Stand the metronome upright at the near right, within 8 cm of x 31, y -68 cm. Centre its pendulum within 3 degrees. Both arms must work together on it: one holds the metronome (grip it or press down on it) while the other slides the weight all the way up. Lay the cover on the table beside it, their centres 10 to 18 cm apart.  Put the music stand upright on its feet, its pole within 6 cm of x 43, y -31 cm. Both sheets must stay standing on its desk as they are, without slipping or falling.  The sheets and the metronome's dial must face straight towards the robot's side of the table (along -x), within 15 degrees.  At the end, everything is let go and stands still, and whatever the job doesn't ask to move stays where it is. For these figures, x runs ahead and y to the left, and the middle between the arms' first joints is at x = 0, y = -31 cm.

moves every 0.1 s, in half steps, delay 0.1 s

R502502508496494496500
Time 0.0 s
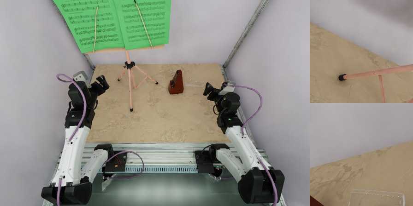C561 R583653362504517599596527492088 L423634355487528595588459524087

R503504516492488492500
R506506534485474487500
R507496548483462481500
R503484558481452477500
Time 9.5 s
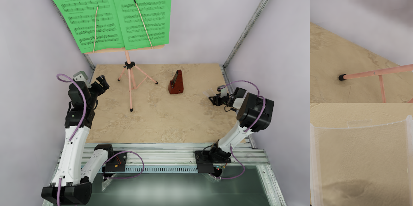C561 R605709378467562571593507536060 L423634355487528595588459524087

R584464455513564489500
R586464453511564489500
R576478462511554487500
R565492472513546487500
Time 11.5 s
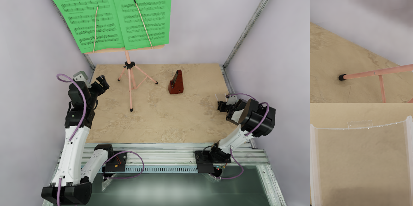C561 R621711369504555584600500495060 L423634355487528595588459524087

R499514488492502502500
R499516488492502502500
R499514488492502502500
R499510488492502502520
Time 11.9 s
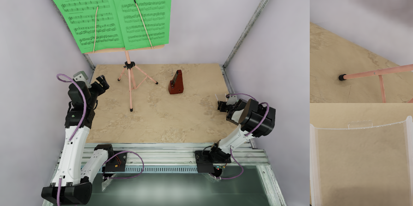C561 R621711369505555583600500495060 L423634355487528595588459524087

R499506490492502502520
R498478492494500502515
R492442506
R481396511502494500500
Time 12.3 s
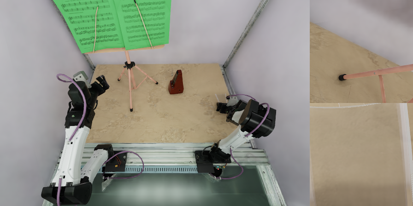C561 R622714364507562578599501490079 L423634355487528595588459524087

R471350526508490498500
R441318547516486491500
R411306563519484489500
R367338565515480489500
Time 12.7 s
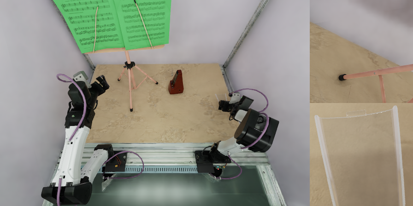C561 R617697364509564576599498490079 L423634355487528595588459524087

R349370558510482491500
R349382554510486491500
R351378556514490491500
R353366560518494491500
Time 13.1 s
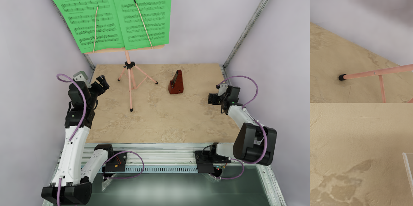C561 R595688368504568573600493501079 L423634355487528595588459524087

R353358562522494491500
R351356562522496493500
R349366558518496495500
R347376555516496497500
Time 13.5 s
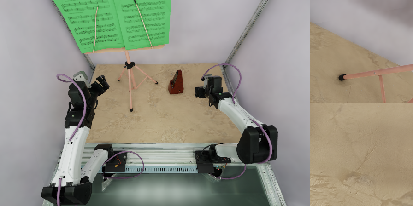C561 R570674374506568573598484507079 L423634355487528595588459524087

R343380551514496497500
R346380547514496499500
R346382545514496501500
R376396535514496503500
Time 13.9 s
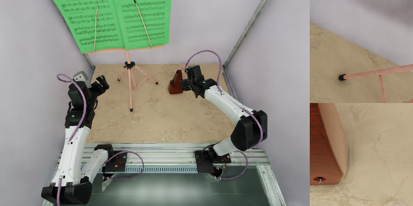C561 R547663381508569572597477511079 L423634355487528595588459524087

R399410526514496505500
R439430513513498509500
R459438510515498511500
R464442510517496515500
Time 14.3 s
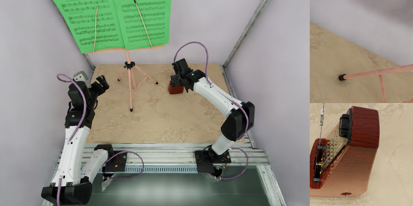C561 R540660382511570571595473511079 L423634355487528595588459524087

R463440514519496517500
R459438516519494519500
R459438516519494519500
R461442516519494517500
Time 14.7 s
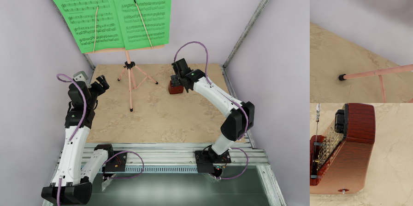C561 R539658382511569572596473510079 L423634355487528595588459524087

R469456514515494513500
R478474509511496509500
R488484505504496508500
R494492502502498506500
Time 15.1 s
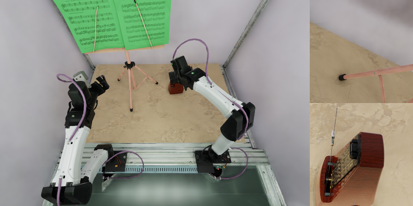C561 R536653384507565576597477510079 L423634355487528595588459524087

R496494500
R498496498
R500496498
R502496498
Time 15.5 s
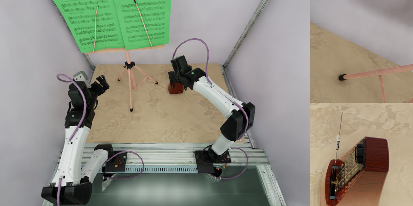C561 R535653384505565576597479511079 L423634355487528595588459524087

R502496498
R502496498
R504498498
R504498498
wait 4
R502504500
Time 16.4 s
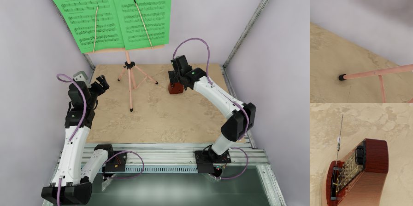C561 R535652384505564577597479511079 L423634355487528595588459524087

R502504500
R502504500
R501514520502498500487
R500526538506496502487
R509552560506496502491
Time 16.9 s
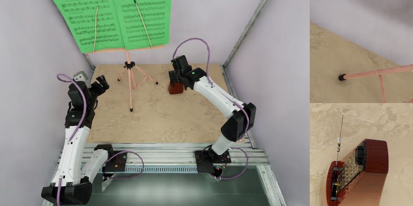C561 R534651385504563578597480511067 L423634355487528595588459524087

R518586573
R524608575496500494500
R520616571492500492500
R507600558492498494500
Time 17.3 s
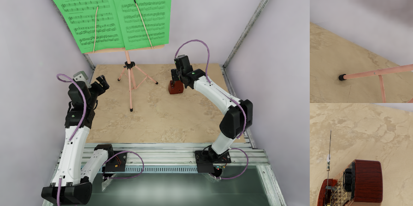C561 R538660394504562579598481509067 L423634355487528595588459524087

R505582548494496494500
R506566536494498494500
R508560530494498494500
R507550520494498494500
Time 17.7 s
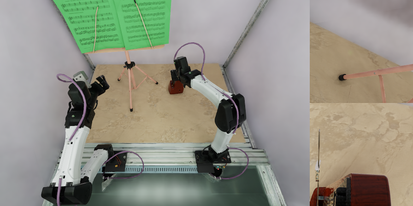C561 R538667399505563577598480510067 L423634355487528595588459524087

R505540516496498496500
R505532512
R505532510
R505534510496498496500
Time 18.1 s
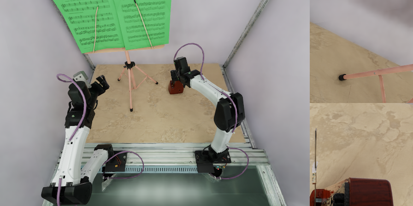C561 R538668400504563578598481510067 L423634355487528595588459524087

R504534508496498494500
R504534506494500494500
R504530502494500496500
R502520498
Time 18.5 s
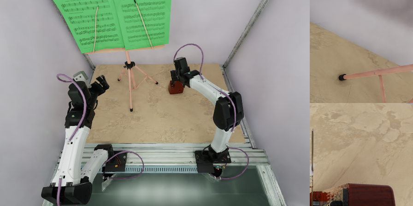C561 R539671402505564577597479511067 L423634355487528595588459524087

R504508496
hold
hold
hold
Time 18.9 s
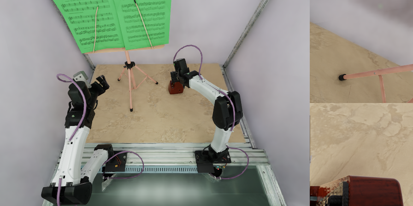C561 R539672401505565576597479511067 L423634355487528595588459524087

R500496500
R500496500
R500496500
R500496500
R500496500
R500496500
R500496500
hold
R500496500
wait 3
R500496500502500500492
R502496500502500500492
R502496500500500500484
R504496500502500500484
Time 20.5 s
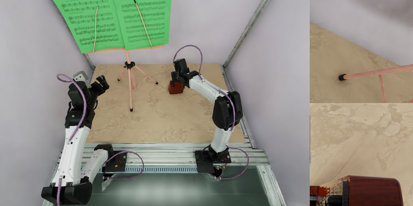C561 R539672401505565576597479511056 L423634355487528595588459524087

R504498500502500500484
R502498500500500500484
R500498500500500500484
R504496500502500498484
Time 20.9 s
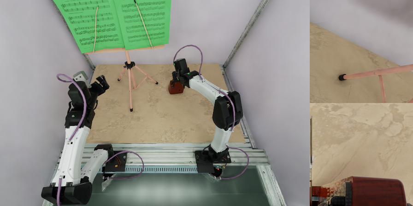C561 R539672401505565576597480512037 L423634355487528595588459524087

R504480500502500498492
R504464500502500498492
R504450500502500498492
R504436500
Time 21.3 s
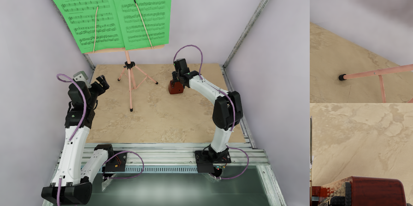C561 R539672401505566575597479512037 L423634355487528595588459524087

R502438502
R500440506506500502490
R497442512512500503490
R495442514514500505490
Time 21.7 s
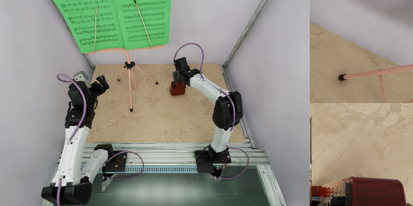C561 R540672399506569572597478513037 L423634355487528595588459524087

R493442516514500505490
R493442516514500505490
R493444516514500505490
R493450518516500505490
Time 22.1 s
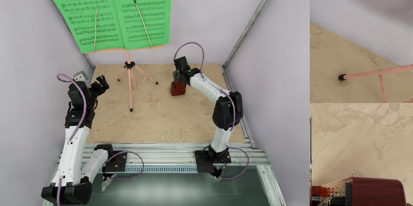C561 R540669400506569572597477513037 L423634355487528595588459524087

R495464514512502505490
R496476508510502503490
R498478506508502504490
R498480506508502504490
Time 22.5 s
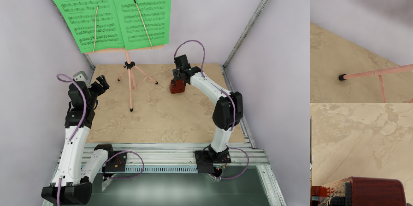C561 R539667401506567574597478513037 L423634355487528595588459524087

R498482504506502502490
R500484504
R500490502
R502494500
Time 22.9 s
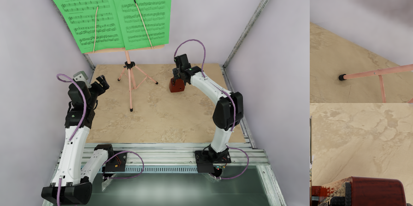C561 R539665401505565576597479512037 L423634355487528595588459524087

hold
hold
hold
R500504500
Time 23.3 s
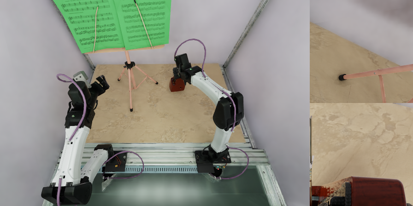C561 R540664401505565576597478511037 L423634355487528595588459524087

R500504500
R500504500
R500504500
R500504500
R500504500
R509504481500490500490
R516504463500482500490
R532506428498466500490
R543510403496454500490
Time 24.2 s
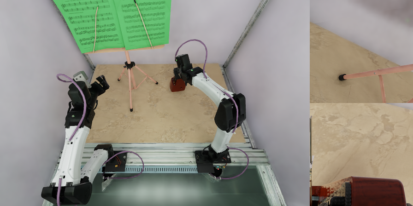C561 R541663399504564577597478513037 L423634355487528595588459524087

R544516393496442500490
R536522392496436500490
R524528394496430500490
R516534393496426500490
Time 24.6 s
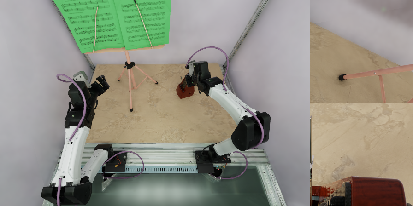C561 R553660383490563577593478530037 L423634355487528595588459524087

R512538389494424500490
R512540385492422500490
R508550385490422501490
R502560384486424503490
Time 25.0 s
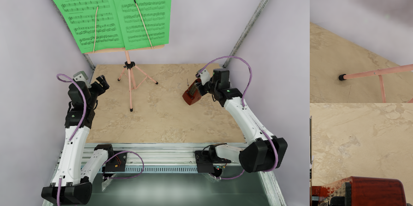C561 R564657367472560575581474552037 L423634355487528595588459524087

R483580411482436505490
R464594434480448509490
R454594459481460511490
R452588469483468515490
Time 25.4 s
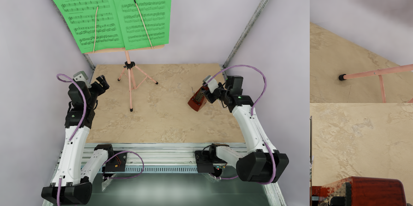C561 R567663358463563568571472565037 L423634355487528595588459524087

R461570478487474515490
R463560486491478515490
R465556488491478515490
R465558488491480515490
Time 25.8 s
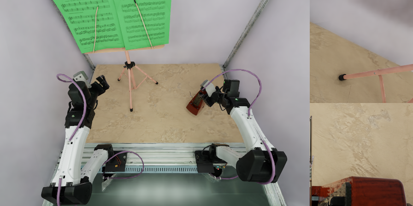C561 R567667357461564566569473567037 L423634355487528595588459524087

R465554486489480515490
R465552484489480515490
R467546484487480515490
R467546484487480515490
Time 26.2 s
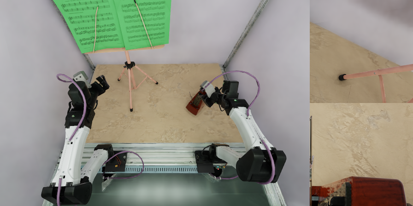C561 R567669358461563567569472567037 L423634355487528595588459524087

R465546482487480515490
R465546482487480515490
R469542482487482515490
R473526483491486513490
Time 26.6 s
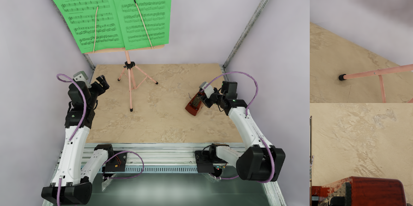C561 R565672357457564564567475570037 L423634355487528595588459524087

R477516483493488510490
R483516483490492509490
R487516483488494507490
R491516484488498505490
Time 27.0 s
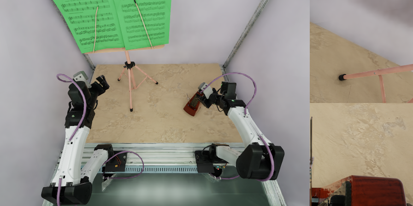C561 R563672357452562562564476573037 L423634355487528595588459524087

R495516486490500503490
R499516486490502501490
R501514488490502501490
R501514488490502501490
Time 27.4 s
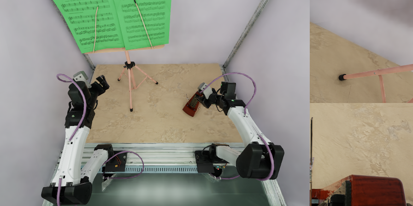C561 R562672357451562562564477574037 L423634355487528595588459524087

R501514490490502501490
R501514490490502501490
R501514490492502500490
R504512492494502498490
R504512494494502498490
R504512494494502498490
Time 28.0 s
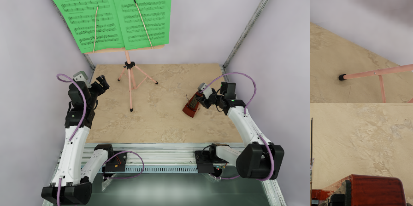C561 R562672356450562561564479574037 L423634355487528595588459524087

R504510494
R502510494496502498539
R502508496496502498539
R502506498498502498529
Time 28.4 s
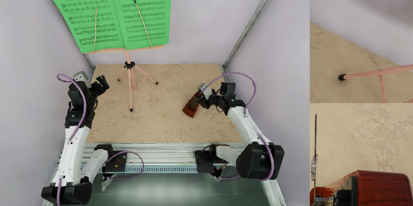C561 R562676353450566557564484575074 L423634355487528595588459524087

R503484516510502497500
R505476524516502497500
R505476524516502497500
R513454517512506497500
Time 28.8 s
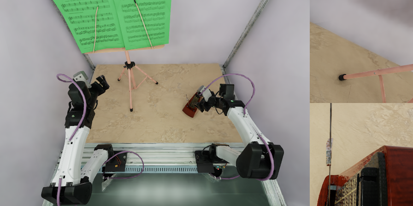C561 R562676353450566556564485575074 L423634355487528595588459524087

R519436509508512498500
R528408500502526500500
R534388492496536502500
R528416490488550505500 L522508497502504502500
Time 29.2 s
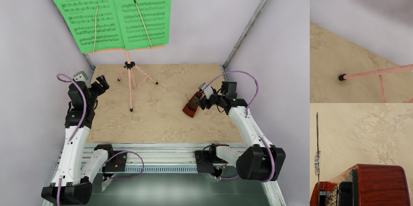C561 R564666354455565562570482570074 L423634355487528595588459524087

R519454489480558507500 L544516494504510504500
R509494489472564510500 L587534487508518508500
R510502495470568510500 L613540480513522511500
R516490503476574507500 L633542477519524513500
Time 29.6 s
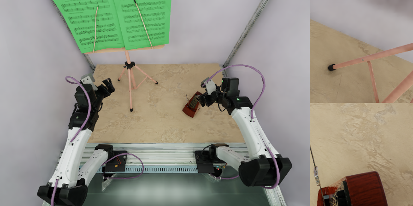C561 R563663353468570564585491553074 L436641353498529596591461513087

R519482509480576507500 L633536477523522513500
R519484509480576505500 L627536481527518513500
R520486507480578505500 L625532483529516510500
R522488505480578505500 L625530487529514510500
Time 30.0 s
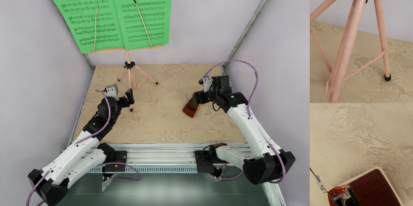C561 R562662354485577563597498526074 L462651348517523596594468491087

R524488503480578505500 L629528487529516508500
R524488501480578505500 L631526487528518506500
R524486499480578503500 L635526484528520506500
R522488495480576503500 L637520484530522502500
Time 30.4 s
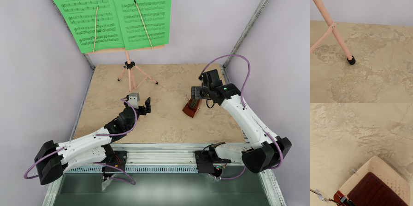C561 R561661355501583556600503494074 L486662345530518594594478474087

R522488491480576501500 L641518482530524502500
R523490489480574501500 L643520480530526500500
R521490487480574501500 L645516478528528500500
R523496485478572501500 L653504479528530496500
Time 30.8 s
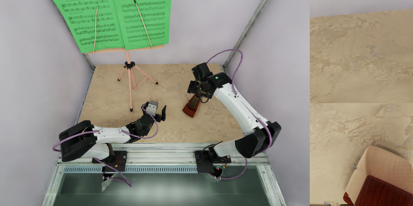C561 R560660357514589544592505462074 L508675341543516589590490458087

R523500483478568499500 L661494481530532492500
R527526486478552499500 L661494479528534492500
R529550488478536501500 L659504473526536497500
R532560492482520501500 L629500475520530499500
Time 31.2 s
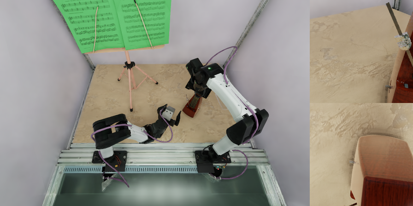C561 R560663357521593532580503440074 L532681339556509583583497444087

R528564494482512503500 L603494478518526499500
R522548499488508503500 L561484485512516497500
R514530501492504500500 L534480490510510495500
R510514499 L518482493506506496500
